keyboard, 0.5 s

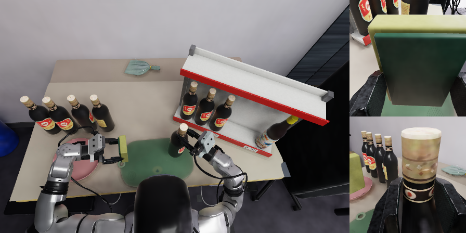R 73 598 277, -80 -5 60, 60 0 80, 28. L -135 666 233, 93 29 20, 22 -3 -97, 56. Camera 855, 7 87 49, 100 -8 0

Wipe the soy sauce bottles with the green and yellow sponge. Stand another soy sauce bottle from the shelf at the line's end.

R> a104 f22 s35 q21 x28 L> d1 r2 s1 i1 l1 x40
